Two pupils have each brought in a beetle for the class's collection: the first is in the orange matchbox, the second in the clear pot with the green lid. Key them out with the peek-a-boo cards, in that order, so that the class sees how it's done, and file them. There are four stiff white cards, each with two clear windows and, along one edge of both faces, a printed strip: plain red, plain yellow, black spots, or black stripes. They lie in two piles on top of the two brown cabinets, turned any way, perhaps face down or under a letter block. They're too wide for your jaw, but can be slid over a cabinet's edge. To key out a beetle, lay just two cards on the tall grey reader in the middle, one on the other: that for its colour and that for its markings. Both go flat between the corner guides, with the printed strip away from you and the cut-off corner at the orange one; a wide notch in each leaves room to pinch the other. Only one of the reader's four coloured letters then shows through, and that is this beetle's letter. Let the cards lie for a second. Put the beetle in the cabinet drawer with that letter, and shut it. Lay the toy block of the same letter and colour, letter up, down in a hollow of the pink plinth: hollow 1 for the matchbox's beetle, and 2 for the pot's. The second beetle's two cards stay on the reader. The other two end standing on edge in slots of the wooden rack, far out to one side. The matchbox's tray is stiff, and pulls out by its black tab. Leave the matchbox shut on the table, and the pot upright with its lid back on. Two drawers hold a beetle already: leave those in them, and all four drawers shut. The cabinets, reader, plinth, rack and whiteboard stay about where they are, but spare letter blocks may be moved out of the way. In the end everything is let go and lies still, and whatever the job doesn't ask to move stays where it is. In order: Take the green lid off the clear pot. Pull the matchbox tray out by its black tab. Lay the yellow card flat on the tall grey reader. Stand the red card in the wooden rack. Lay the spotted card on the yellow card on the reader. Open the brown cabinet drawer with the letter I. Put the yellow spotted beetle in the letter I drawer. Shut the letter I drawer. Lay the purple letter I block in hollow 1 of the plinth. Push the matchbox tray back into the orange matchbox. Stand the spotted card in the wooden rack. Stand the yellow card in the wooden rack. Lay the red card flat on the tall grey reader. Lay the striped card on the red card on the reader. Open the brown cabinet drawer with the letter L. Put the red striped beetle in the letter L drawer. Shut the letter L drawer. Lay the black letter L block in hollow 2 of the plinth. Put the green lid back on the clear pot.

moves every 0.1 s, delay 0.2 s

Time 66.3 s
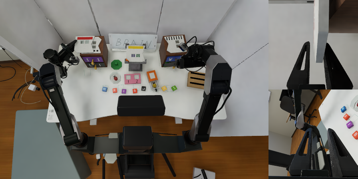C572 R542675343401513497510587549028 L410700400561500579499600501018

hold
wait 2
R499500500505499499500 L500491499
R499500501509499498500 L499480499
R499501501512498497500 L505471492498500499496
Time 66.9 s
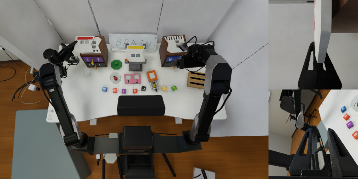C572 R542675343401513497510586550028 L410699400561500579499600500005

R499500500514497497500 L513462485497500498496
R499500501512498498500 L514461485497501499496
R499501501510498498500 L523465486496502497496
R499501501511498497500 L530473484493502495496
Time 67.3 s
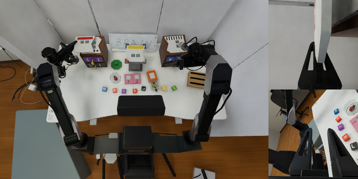C572 R542676343401516497511576564028 L413695397561505579502600492005

R499500501512498497500 L536478482491503494496
R499499500508498498500 L524480488496502496496
R499499500508498498500 L524481490496502496496
R500501502511498498500 L530487490492503495496
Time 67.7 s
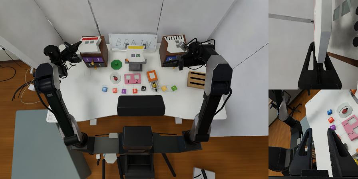C572 R542676344402520498512566574028 L423689391563510577508598480005

R500501502512498498500 L537488488491504494496
R500501502511498497500 L539486488491504494496
R500500502512498497500 L538487487491504494496
R499500502513497498500 L538488487491504494496
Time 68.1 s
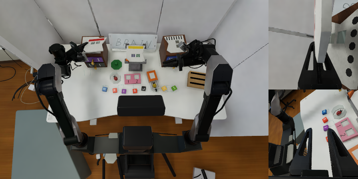C572 R542677345403523498512554583028 L434688388567516573514593467005

R499499501513497498500 L539489488491504494496
R500500502511498497500 L539489488491504494496
R500500502512498497500 L539490487491504494496
R499499501508498498500 L525490491495503496496
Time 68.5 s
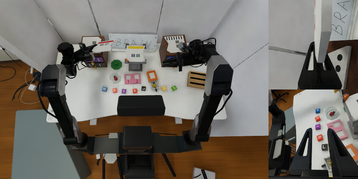C572 R542678346404527499510539591028 L449687383571521567520585452005

R499499501507498498500 L524491490495503497496
R500500502510497498500 L528493489492503496496
R500500502511497497500 L537492486491504495496
R500500502507498498500 L526490490495503497496
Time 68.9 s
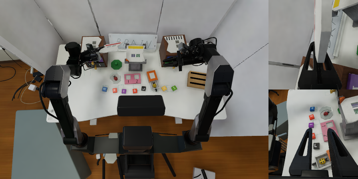C572 R543677347405530501509525596028 L460688379574526562522577441005

R499500502508498499500 L525490489495504497496
R499500502510498498500 L528491487492503497496
R500501502511497497500 L535492483491504496496
R500499501508498498500 L527490487495504497496
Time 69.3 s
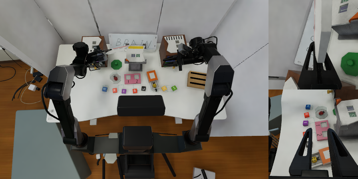C572 R543678348405532502506513599028 L470689375578531555523568430005

R500499502507498498500 L525492487495504498496
R500499502510498497500 L528494485492504497496
R500499503511497497500 L534494481491505497496
R499499501508498498500 L525493486495504498496
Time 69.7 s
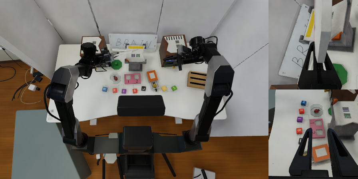C572 R543678349406535503504501600028 L481689369581535547521557421005

R499499502507498498500 L524495486495505498496
R500499502509497497500 L527497484492505498496
R500499503511497497500 L533499481490506498496
R500499502508498498500 L525498486494505499496
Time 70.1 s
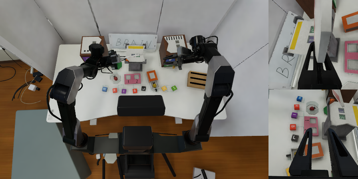C572 R543678350408538505500488599028 L492690363584539538517547413005

R496501502508498498500 L521499489496505499496
R494503503509497497500 L520500490495505498496
R493503502509497497500 L520500490495505498496
R494503502507498498500 L517500491496504498496
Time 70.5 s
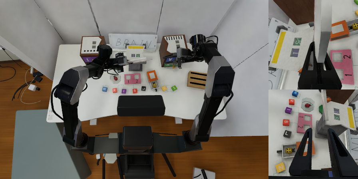C572 R543679351409540507497476597028 L501692357587542527511538408005

R496501500504499499500 L510497496498503498496
R494501499 L504495499
R492502500 L501493501
R490503499 L501492501
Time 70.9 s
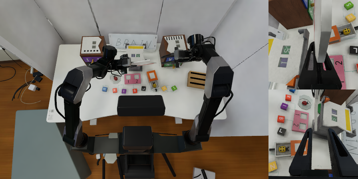C572 R541680352410542508494468595028 L506694354588543521507532406005

R492503499 L501492501
R492503499 L501492501
R493503500 L500494500
R493502499501499500500 L500495500
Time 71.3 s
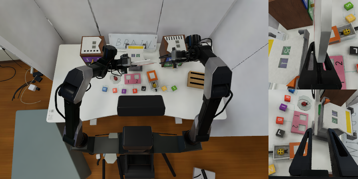C572 R538681353410542508494468595028 L506694354588542520506532406005

R495501499 L500497500
R498501499
hold
hold
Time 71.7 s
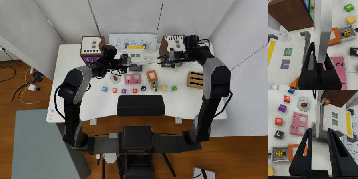C572 R536682353409542508493467594028 L506693354589541521507533406005

R495502499
R491504498500500501500
R487507498
R486507499
R487507500
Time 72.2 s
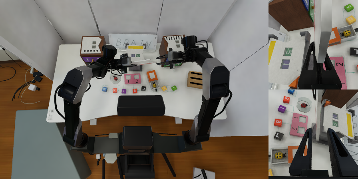C572 R533684353409541508494467594028 L506693354589541521507533406005

R492505500
R494504500
R493504500
R492504500
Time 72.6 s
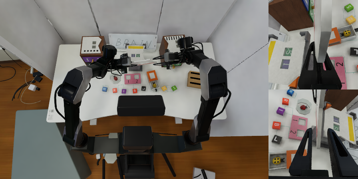C572 R530685353409541508494466594028 L506693354589541521507533406005

R492504500
R493505500
R493505500
R496503500
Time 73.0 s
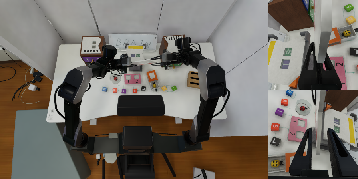C572 R527686353409541508494466594028 L506693354589541521507533406005

R498502499
hold
hold
hold
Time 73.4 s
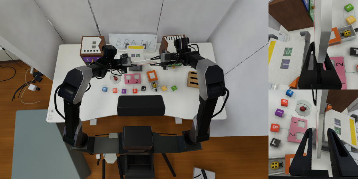C572 R526687353409541508493466594028 L506693354589541521507533406005

hold
R499500500499500500472
R500500500499500500472
R500500500500500500487
hold
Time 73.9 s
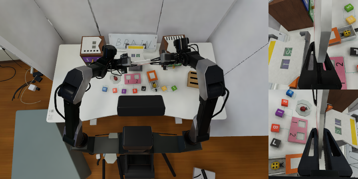C572 R526687353409541508493467594009 L506693354589541521507533406005

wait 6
L500500500500500500524
L500500500500500500524
L500501501500499501517
R500498500 L500503501
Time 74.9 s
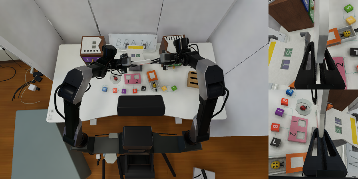C572 R526688353409542508494467594005 L506692354589541521507533406018

R499497500 L500502500
R500498500 L500503500
L500502500
L490497497
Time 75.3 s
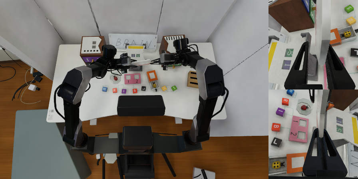C572 R526688353409542508494468595005 L506692354589541521507534406028

L480492495
L469486494
L464481494
L468482495
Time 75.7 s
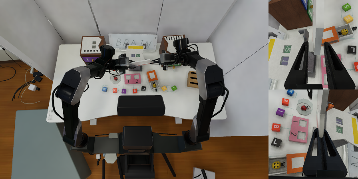C572 R526688353409541508493468595005 L503691352589542520506532405028

R511498495499503497496 L469491506501493499500
R521497490498505494496 L467500516500486499500
R517497491499504495496 L476504513499489500500
R523500492498506494496 L480506512499490500500
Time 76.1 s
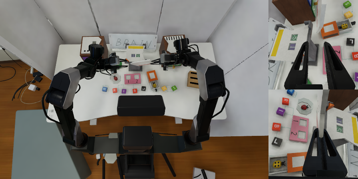C572 R527688352410543509494469595005 L491686353588541525512533406028

R531505490497507491496 L480507516499487499500
R534505489496508490496 L479509515498487500500
R533506490496507490496 L478509513498487499500
R535508491497507490496 L477507514499487498500
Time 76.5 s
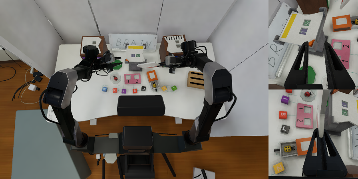C572 R538689348416553514499472596005 L483689358583541539528531409028

R535510493496507490496 L477507513499487498500
R534510493495506490496 L477506512499487498500
R535510494495506490496 L477506511499487497500
R536510496496506489496 L476505510499487497500
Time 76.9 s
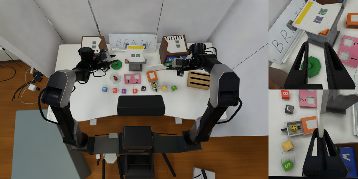C572 R551692345426565519504476597005 L475691364576539552545528415028

R537510495496506489496 L475504509500487497500
R536510494495505490496 L475504508500487497500
R537510493494505490496 L475504507500488497500
R537509494494505489496 L475503506500488496500
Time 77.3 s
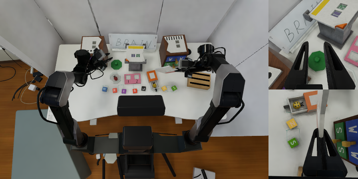C572 R565696344438576520507480598005 L466691368567536565560525424028

R538509494494505488496 L474502506500487495500
R536508494495504489496 L474502505500487495500
R536507494494504490496 L474502503500488495500
R538506494494505489496 L474501502500488495500
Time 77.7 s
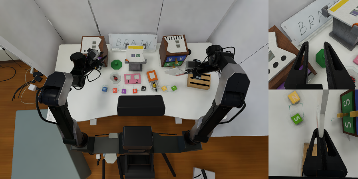C572 R580699342453586519511484598005 L457691371557531576574521436028

R537506495495504489496 L475501502501488495500
R536505494494504489496 L474499501501488495500
R537504493493504489496 L473499500501488494500
R536503493494503489496 L474498499502488495500
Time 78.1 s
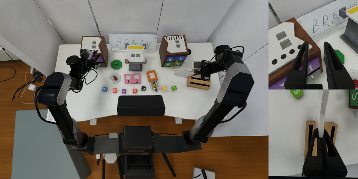C572 R596700339470594515514489598005 L447690373544525586586514452028

R536503492493503489496 L474497498502488494500
R536503491493504489496 L474497496502488493500
R534503492493503490496 L475497496502489494500
R528508494493502492496 L479498496502492495500
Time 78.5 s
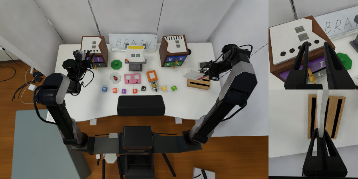C572 R609700337484598510517493598005 L438688372533519592593508465028

R523511496494502493496 L483498496502493496500
R519513496494501494496 L485500497501494497500
R516511497495501496496 L488500497501495498500
R511508498497501497496 L491500498500496498500
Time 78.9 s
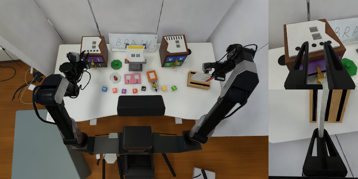C572 R620703336496600503519498598005 L431687371523514596597501476028

R506509497497501498496 L495502498
R502510496 L497501499
R501511496 L497501499
R501511496 L498501499
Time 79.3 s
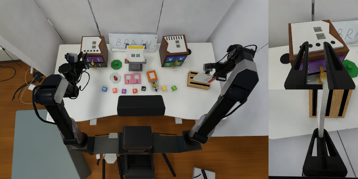C572 R622705336499600502520499598005 L429687371521513597598500479028

R500511496 L498501499
R500510496 L498501500
R501507496
R501505496
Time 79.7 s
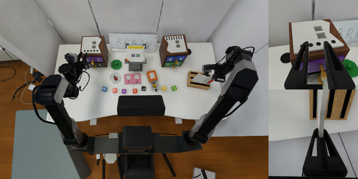C572 R622708336499600501520499598005 L429687371520513597598500480028

R501503497
R500502497
R500503497
R501502497
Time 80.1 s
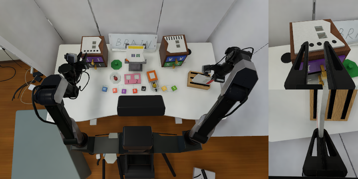C572 R622709336499600501520499598005 L428687371520513597598500480028

R500502497
R500502498
hold
hold
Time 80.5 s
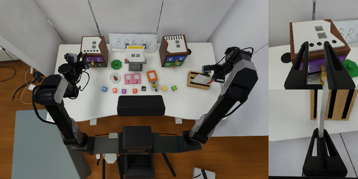C572 R623709335499600500520500598005 L428687371520513597598500480028

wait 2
R501499499
R503498498501501499496
R502501499
R501504499
R500506500500499500496
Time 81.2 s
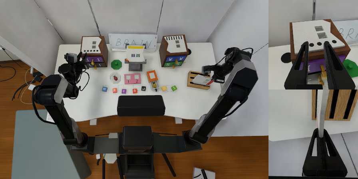C572 R623710334500600500520500598005 L428687371520513597598500480028

R500507500
R500506501
R500507500
R500507500
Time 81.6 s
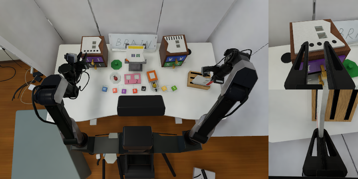C572 R623712334500600500520500598005 L428687371520513597598500480028

R500508500
R500508500
R500508500
R500507500
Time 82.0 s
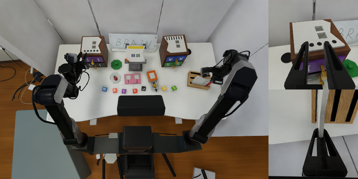C572 R623714334500600500520500598005 L428687371520513597598500480028

R500508500
R500508500
R500508500
R500508500
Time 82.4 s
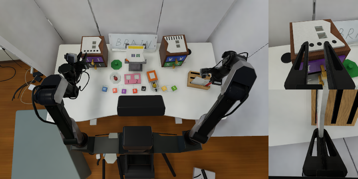C572 R623718334500600500520500598005 L428687371520513597598500480028

R500505500
hold
hold
hold
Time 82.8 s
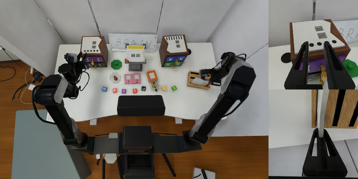C572 R623720334500600499520501598005 L428687371520513597598500480028

R500500500500500500518
R500500500500500500518
R500500500500500500512
hold
hold
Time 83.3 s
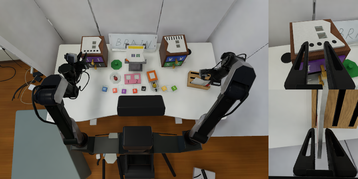C572 R623720334500600499520501598021 L428687371520513597598500480028

hold
R501487500 L503500504500497497500
R502474500 L505500508499495494500
R502466501 L510500512498493490500
R501466502 L511501514497490487500
R501480501 L513501515497490486500
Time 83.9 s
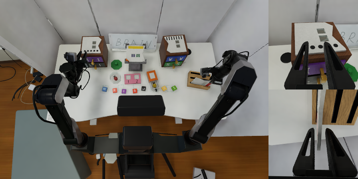C572 R623714334499600499520501598022 L428686373514513598599493487028

R501492501 L514502515497490486500
L514502514498491486500
L515503513498491486500
L515504513497491486500
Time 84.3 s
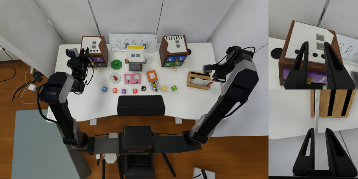C572 R623707335500600501520499598022 L431686379499516599595469506028

L516504514497491485500
L515503513498491485500
L515504513498491485500
L515505512498491485500
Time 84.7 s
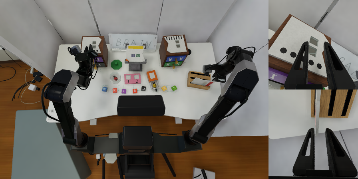C572 R623707335500600501520499598022 L435687384488521597583449521028

L515504512499491486500
L515504512499492486500
L515504512498492485500
L514504511498491485500
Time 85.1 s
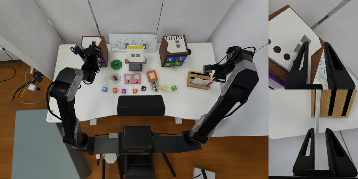C572 R623707335500600500520500598022 L439688388480525595568434532028

L514503511499491485500
L514503510499491486500
L513504510499490486500
L512503509500490485500
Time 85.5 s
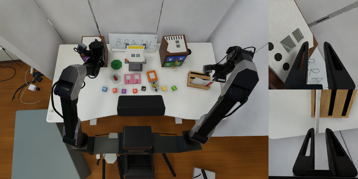C572 R623707335500600500520500598022 L443689393474532591545421541028

L511503508499491486500
L509503507499490486500
L508503506499490486500
L507503505499490486500
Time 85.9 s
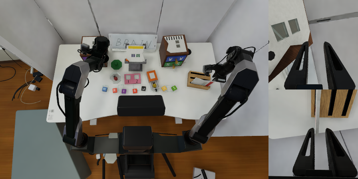C572 R623707335500600500520500598022 L446690396468540586519414547028

L506503504499489486500
L504503503500489487500
L504504502499489487500
L503507500499494492500
